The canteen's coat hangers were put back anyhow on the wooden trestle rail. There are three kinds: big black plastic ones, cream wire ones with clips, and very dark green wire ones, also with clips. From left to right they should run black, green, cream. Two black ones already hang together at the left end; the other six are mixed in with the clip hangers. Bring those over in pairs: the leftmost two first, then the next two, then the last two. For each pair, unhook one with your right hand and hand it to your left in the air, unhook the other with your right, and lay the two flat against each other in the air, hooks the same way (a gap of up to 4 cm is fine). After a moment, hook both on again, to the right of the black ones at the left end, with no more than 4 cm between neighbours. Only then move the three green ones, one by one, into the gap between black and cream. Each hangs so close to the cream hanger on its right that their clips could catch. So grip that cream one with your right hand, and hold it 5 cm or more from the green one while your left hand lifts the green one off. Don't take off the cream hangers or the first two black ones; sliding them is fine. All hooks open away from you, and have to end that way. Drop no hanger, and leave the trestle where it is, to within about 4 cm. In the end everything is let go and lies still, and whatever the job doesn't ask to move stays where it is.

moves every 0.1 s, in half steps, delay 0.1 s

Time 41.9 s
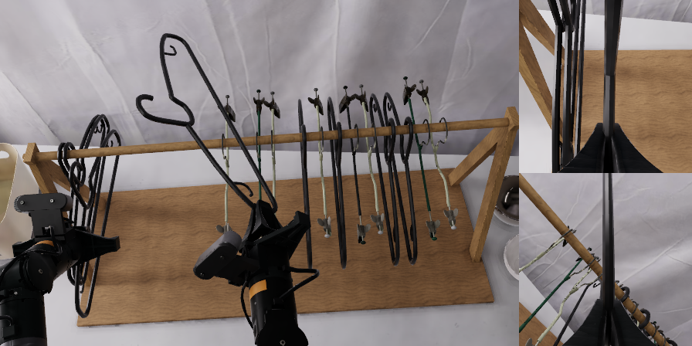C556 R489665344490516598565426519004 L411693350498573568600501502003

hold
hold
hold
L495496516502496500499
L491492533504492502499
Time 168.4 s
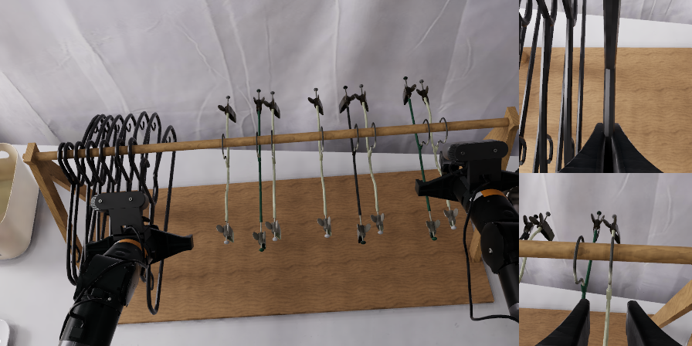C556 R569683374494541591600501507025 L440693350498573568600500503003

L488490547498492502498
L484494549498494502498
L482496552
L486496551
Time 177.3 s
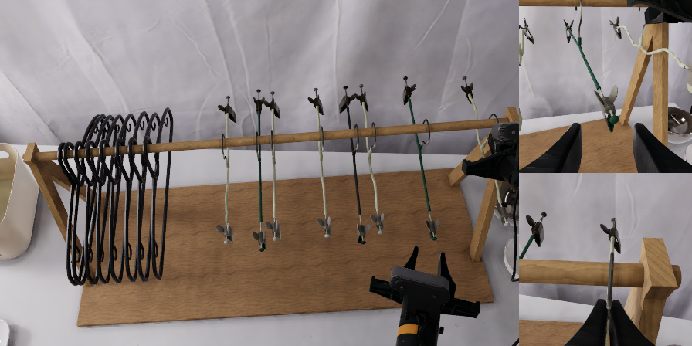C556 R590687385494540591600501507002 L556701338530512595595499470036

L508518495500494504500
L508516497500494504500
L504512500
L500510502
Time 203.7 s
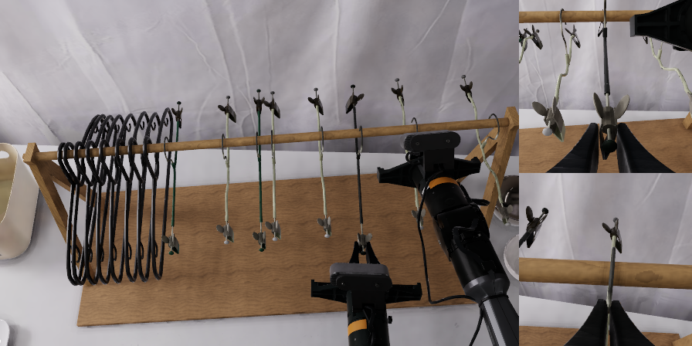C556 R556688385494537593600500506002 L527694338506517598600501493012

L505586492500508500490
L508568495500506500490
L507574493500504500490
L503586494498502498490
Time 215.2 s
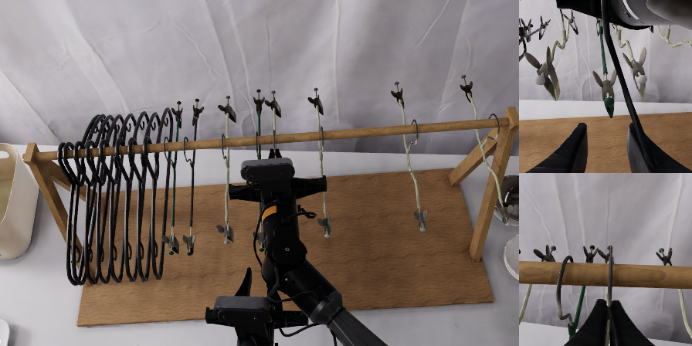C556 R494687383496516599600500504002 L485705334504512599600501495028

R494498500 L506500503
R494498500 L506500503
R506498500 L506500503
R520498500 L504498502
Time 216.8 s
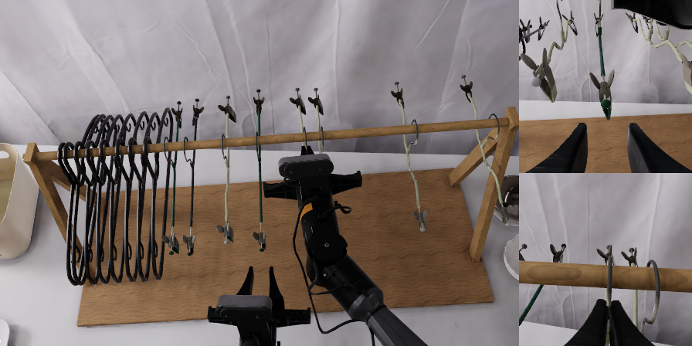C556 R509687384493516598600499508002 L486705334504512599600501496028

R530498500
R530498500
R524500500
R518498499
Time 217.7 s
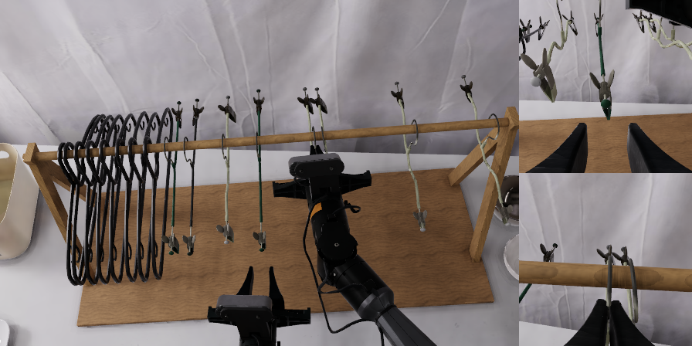C556 R512687384493516598600500507002 L486705334504512599600501496028

R506498500
R504498500
hold
hold
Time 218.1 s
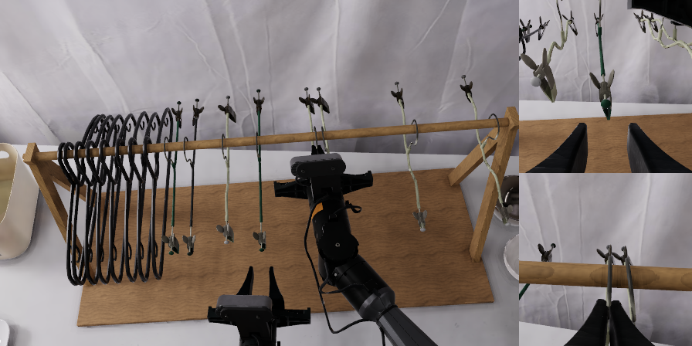C556 R513687384493516598600500507002 L486705334504512599600501496028

hold
L500504520500496500500
L501506540500492500500
L501508562500492500500
L500510572
L501508556
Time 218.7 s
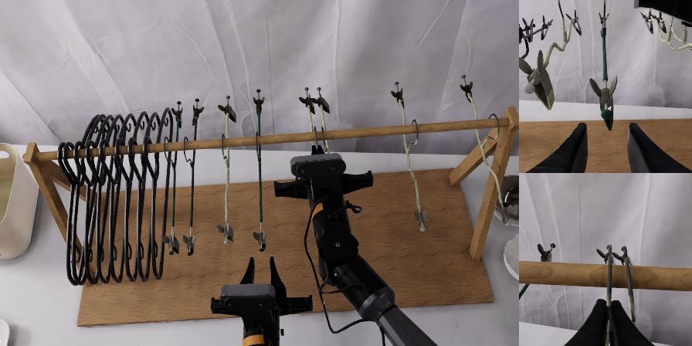C556 R513687384493516598600500507002 L486706341500512599600501500028

L504506544
L503506540
L502504530500500498495
L501502518500500498495
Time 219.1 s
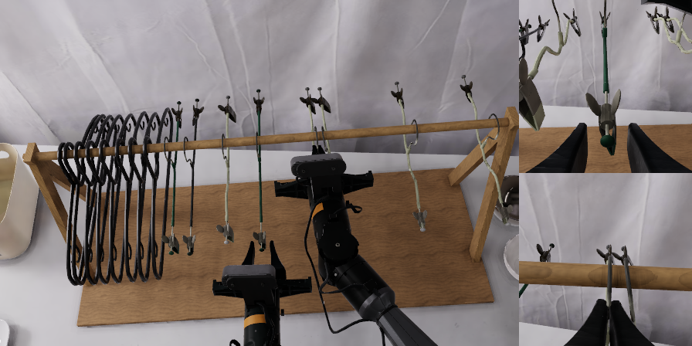C556 R513687384494516598600500507002 L486707348500512599600501500027

L503500508
L500502504
L500502504
L500502504
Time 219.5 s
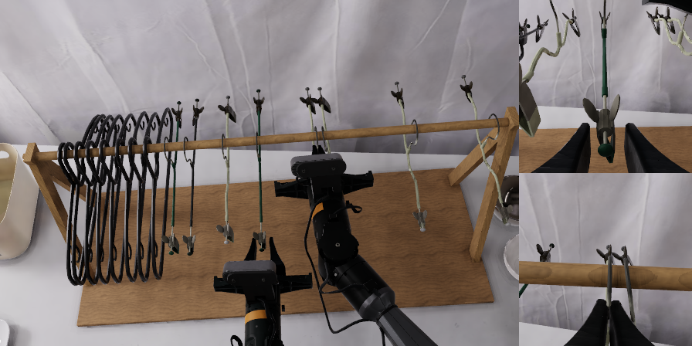C556 R513687384494516598600500507002 L486707349499512599600501500024

L500502502500500500477
L500500502500500500477
L500498500500500500489
L500498500500500500489
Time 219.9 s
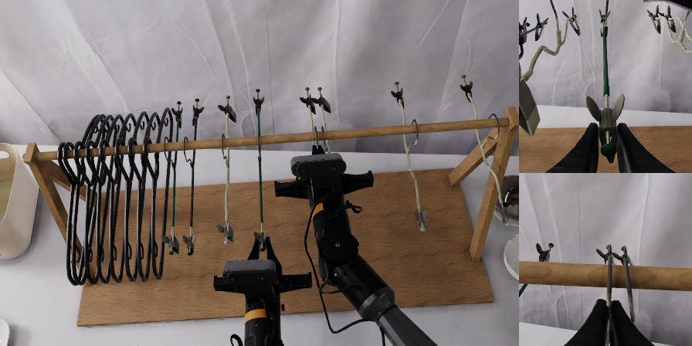C556 R513687384494516598600500507002 L486707349500513599600501500013

L500498500500500500489
L500486498
L500472496
L499460490
L497448484
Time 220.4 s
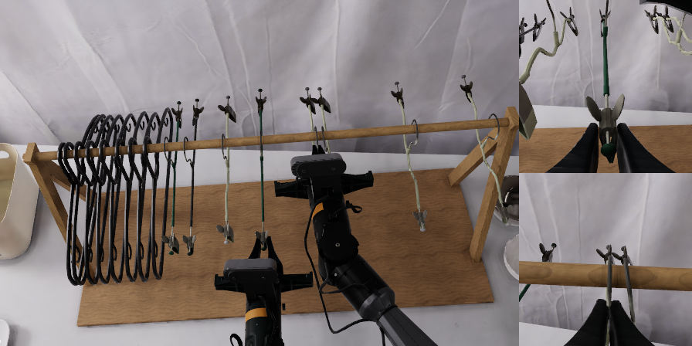C556 R513687384494516598600500507002 L487706349500513599600501500013

L497458486
L499474490
L499486492
L499490492
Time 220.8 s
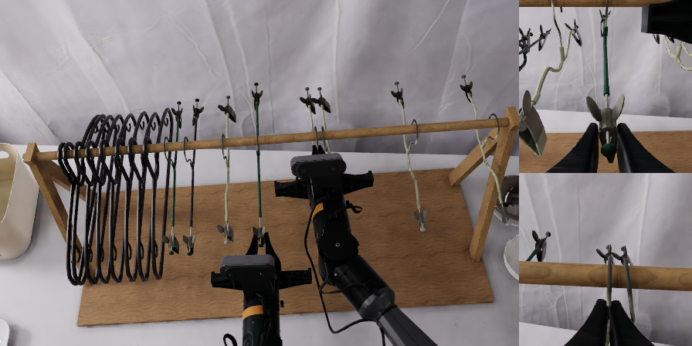C556 R513687384494516598600500507002 L486701349499513599600501501012

L501490494
L501490494
L500490494
L498492496
L498496498
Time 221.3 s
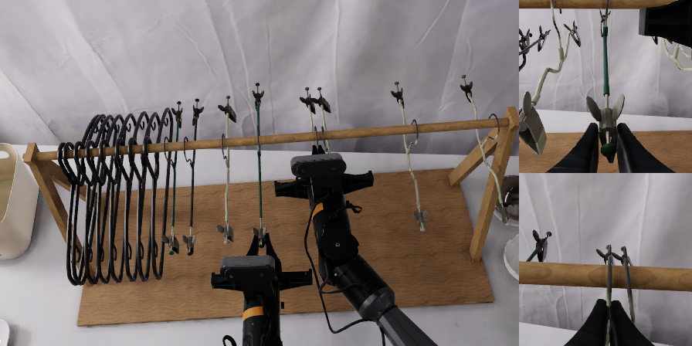C556 R513687384494516598600500507002 L486700348500513599600501500012

hold
hold
hold
hold
hold
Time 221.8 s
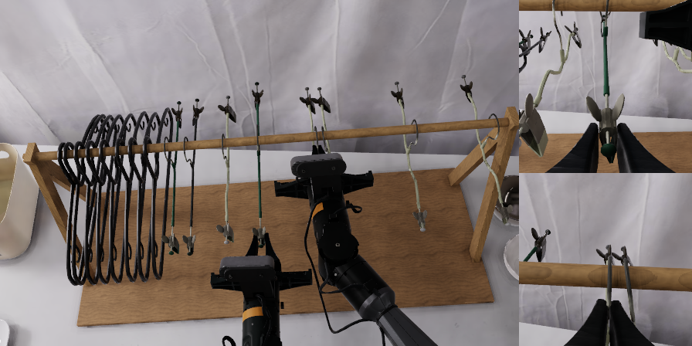C556 R513687384494516598600500507002 L486700348499513599600500501012

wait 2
L499488492
L500474482
L501472468
L501474460
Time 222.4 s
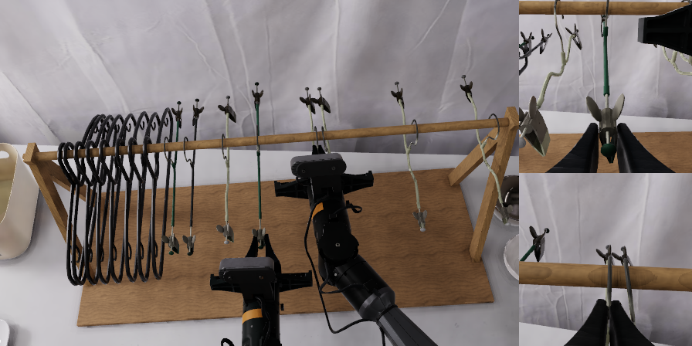C556 R513687384494516598600500507002 L486698346500513599600500500012

L498488456
L496502454
L497534460498500500490
L497560468496500500490
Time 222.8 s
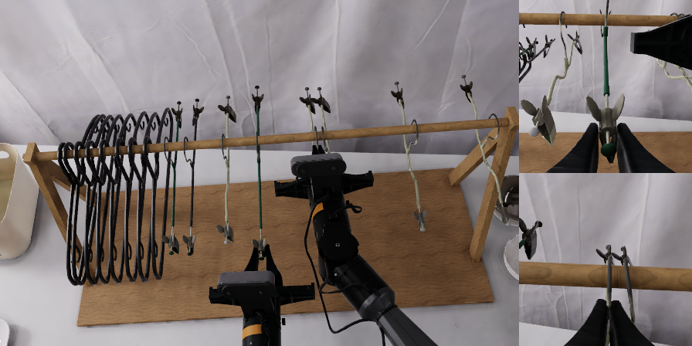C556 R513687384494516598600500507002 L487695339500512599600500500012

L496582478494502497490
L497594484492502497490
L499588490492502497490
L495586492494502499490
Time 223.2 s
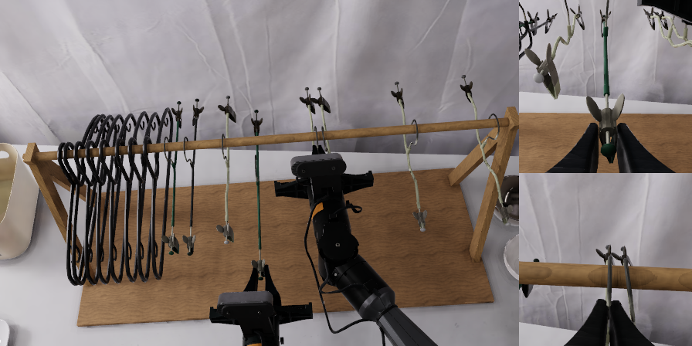C556 R513687384494516598600500507002 L486707335500516599600498501012

L489588493494502499490
L483594493492502499490
L488566495494500499490
L471558494494500500490
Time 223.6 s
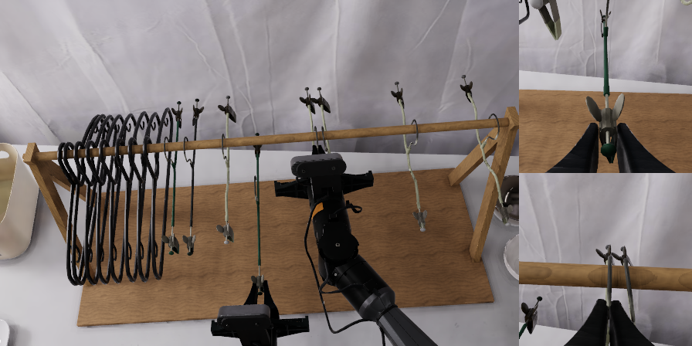C556 R513687384494516598600500507002 L484720334500520598600496500012

L455560494494500500490
L447562492494500502490
L431548494494502504490
L419528493497504506490
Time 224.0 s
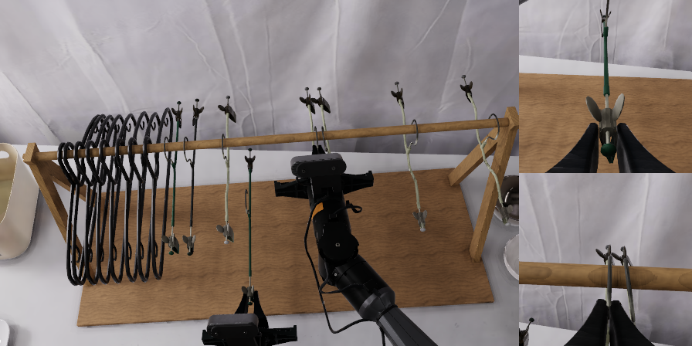C556 R513687384494516598600500507002 L477729332501523597600496500012

L435514495
L444492497500502504490
L446474497500502506490
L455440496505498510490
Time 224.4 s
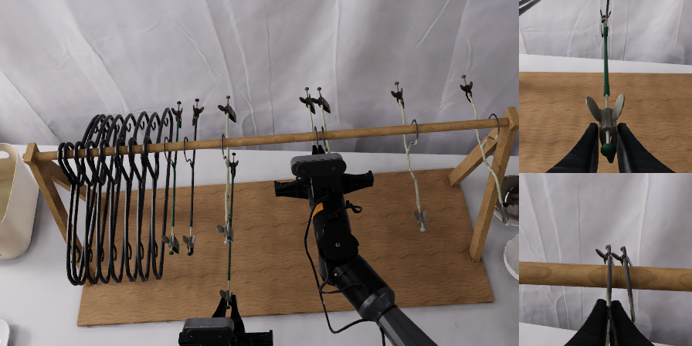C556 R513687384494516598600500507002 L468728332502522597600497499012

L471416494507496511490
L484400503511496507490
L491394513510496501490
L496410518510498499490
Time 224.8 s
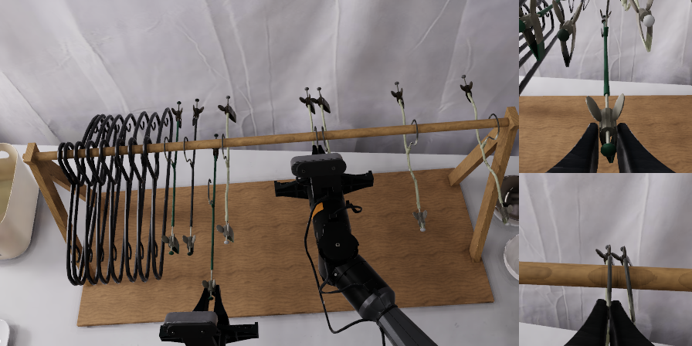C556 R513687384494516598600500507002 L463714332500516599600500501012

L492426521508498499490
L493462515
L495486508
L498500504
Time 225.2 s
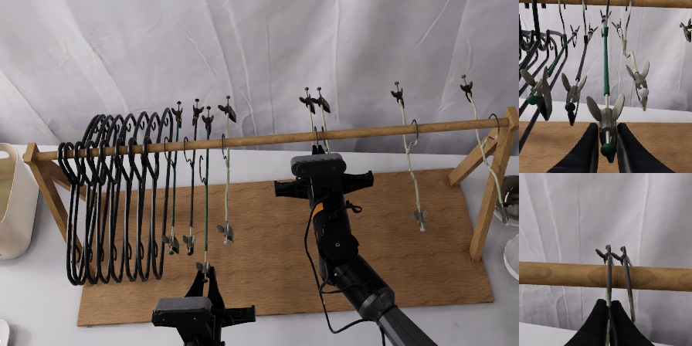C556 R513687384494516598600500507002 L463702334499511599600498501012

L498504502
L498502502
L498502502
hold
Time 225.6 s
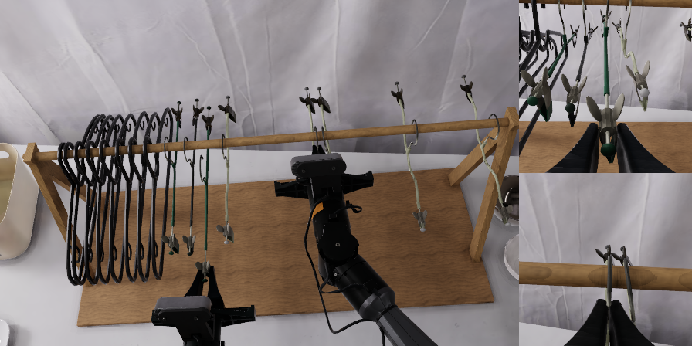C556 R513687384494516598600500507002 L463702334499511599600499501012

hold
hold
hold
hold
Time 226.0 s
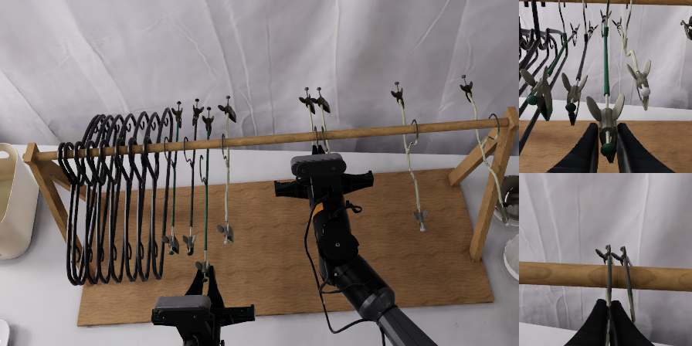C556 R513687384494516598600500507002 L463702334499512599600499501012

R500500500500500500520 L500486506500500498490
R500500500500500500520 L501470512500500496490
R502498478500500500514 L502466524
R504496455 L501470532500500496490
R506492431 L501486536
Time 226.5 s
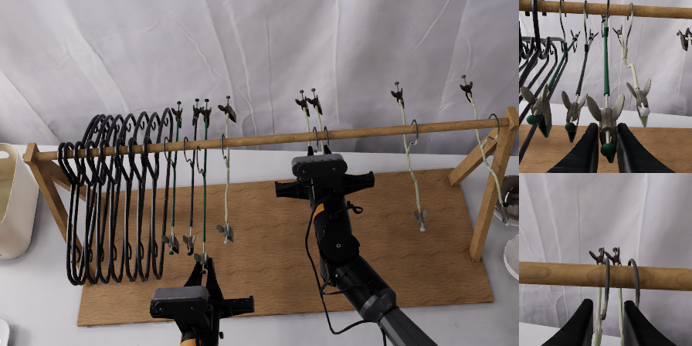C556 R514686382494516598600500506021 L463698337499512599600496502012

R503490417 L503500538
R502494426 L505508532
R504494423 L506516530
R505496421 L506522530
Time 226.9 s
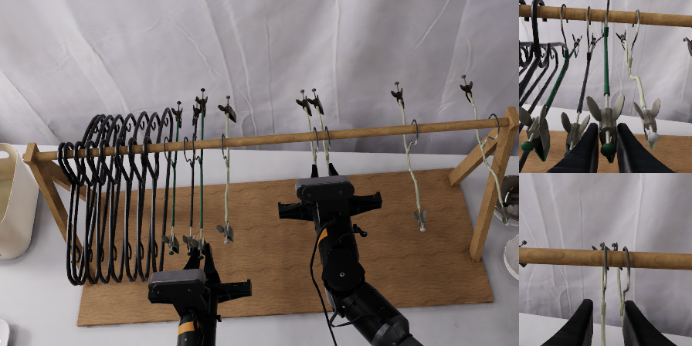C556 R515683369493516599600500507021 L462697343498512599600495503012

R506498425 L508522527
R506496423 L508528523
R505496419 L508532519
R506496427 L505530516
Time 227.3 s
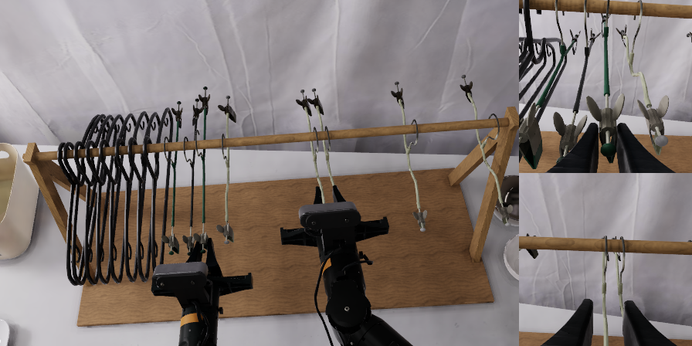C556 R515681357493516599600500507021 L462700346498512599600496502012

R506498433 L503534512
R507500435 L501540512
R506506455 L499532508
R504510478 L498520502
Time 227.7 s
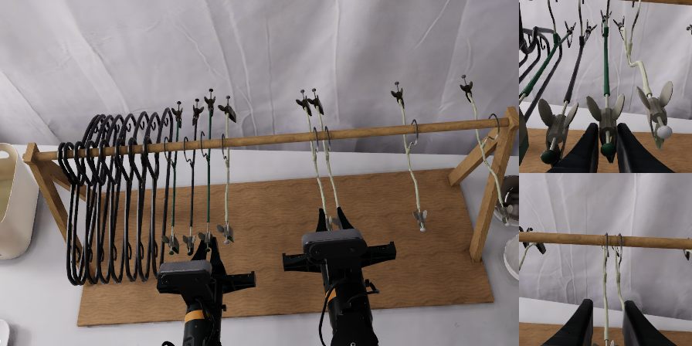C556 R516678346493514599600500507021 L463704349499513599600495501012

R503514494 L496510500500500502514
R504514498 L496508498500500502512
R504514498 L496510498500500504509
R502514498 L498510498
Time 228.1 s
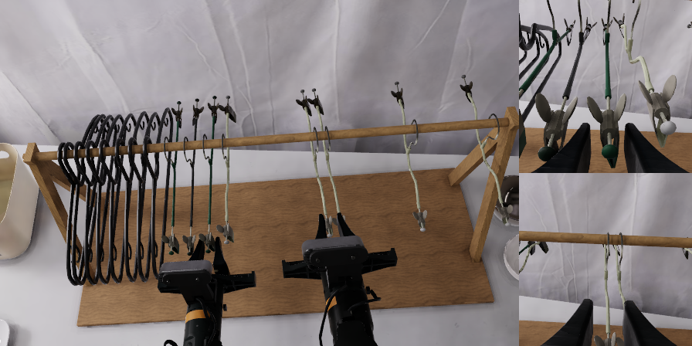C556 R515678344493514599600500507021 L463705349500512599600495501023

R502510498 L498510498
R502506500 L500510498
R500504500 L500506482
L501502466
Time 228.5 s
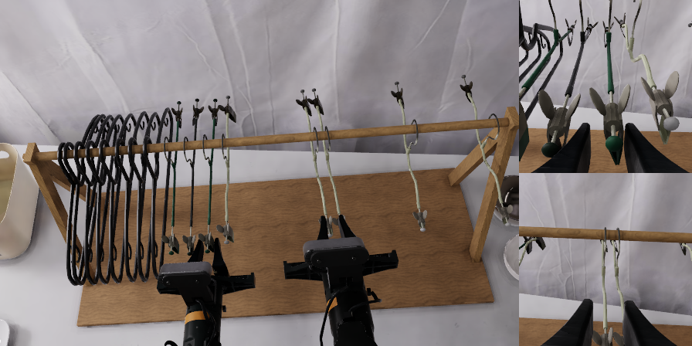C556 R516680344494515599600500506021 L462706349499512599600496501023

L502496454
L500490452
L499490458
L499492464
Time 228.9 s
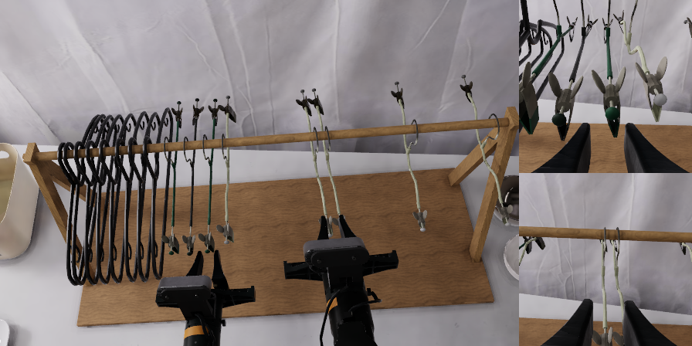C556 R516680344494515599600500506021 L462706342499512599600496501023

L500494476
L498496480
L499496482
L500496480
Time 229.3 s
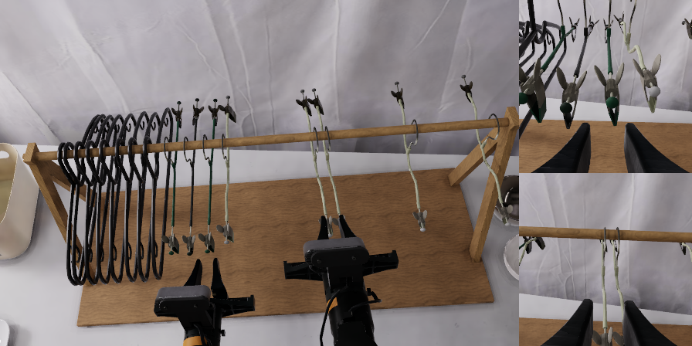C556 R516680344494515599600500506021 L462705338499512599600496501023

L500496478
L500496478
L498496480
L499496486
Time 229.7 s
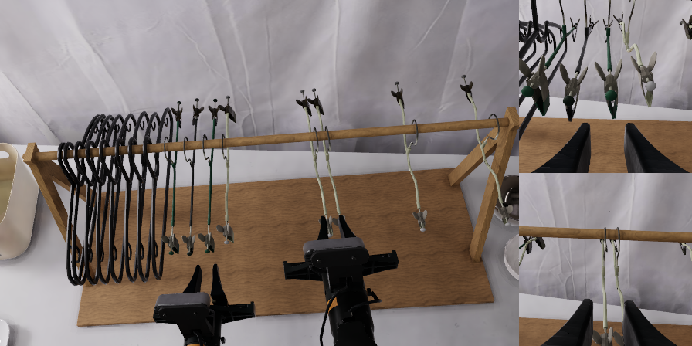C556 R516680344494515599600500506021 L462705336499512599600496501023

L499498492
L500498496
L500498496
L500498496
L500498496
hold
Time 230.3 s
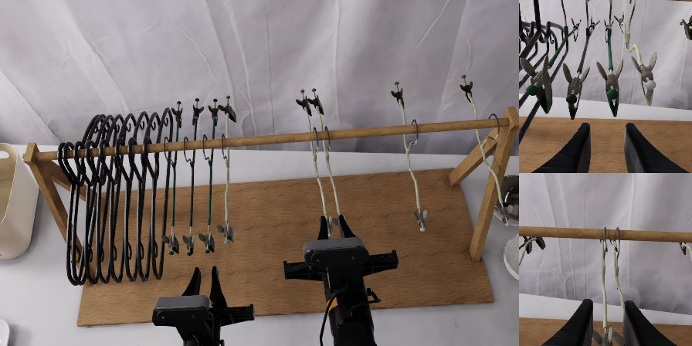C556 R516680344494515599600500506021 L462704335499512599600496502023

hold
hold
hold
hold
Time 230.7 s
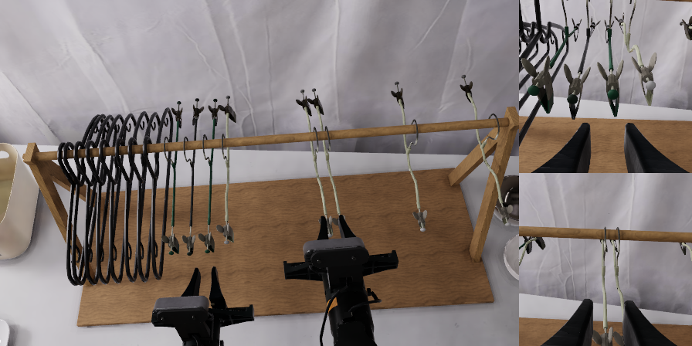C556 R516680344494515599600500506021 L462704335499512599600496502023

hold
hold
hold
hold
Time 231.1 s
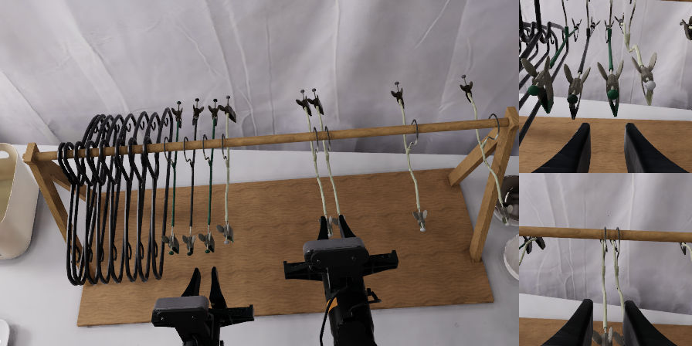C556 R516680344494515599600500506021 L462704335499512599600496502023

hold
hold
hold
hold
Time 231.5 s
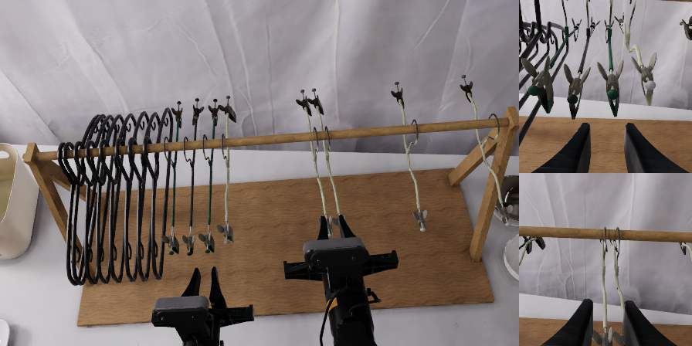C556 R516680344494515599600500506021 L462704335499512599600496502023

hold
hold
hold
hold
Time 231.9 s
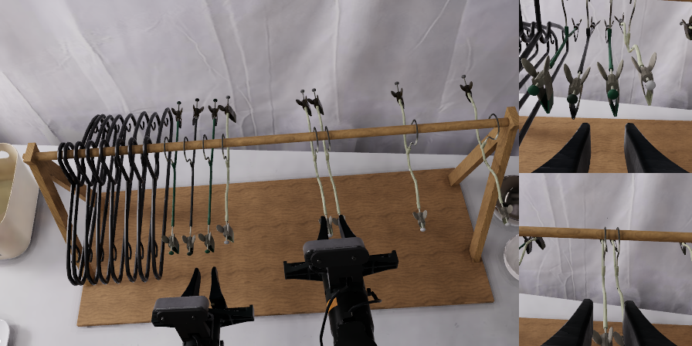C556 R516680344494515599600500506021 L462704335499512599600496502023

done
